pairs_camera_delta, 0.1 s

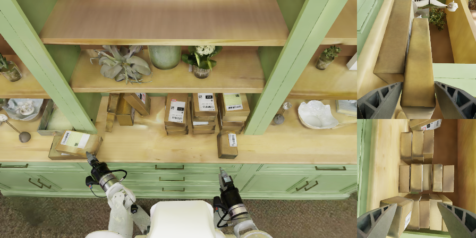R 194 240 995, -26 -72 64, -5 -65 -75, 57. L -431 178 1097, -66 -59 47, -5 -58 -81, 41. Camera 1085, -1 -54 -84

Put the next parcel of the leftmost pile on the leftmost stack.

R: rotation rx=+0.0 ry=-0.1 rz=+0.1 | L: position x=+3 y=-2 z=-8 rotation rx=+0.1 ry=-0.1 rz=+0.6 grip=-41
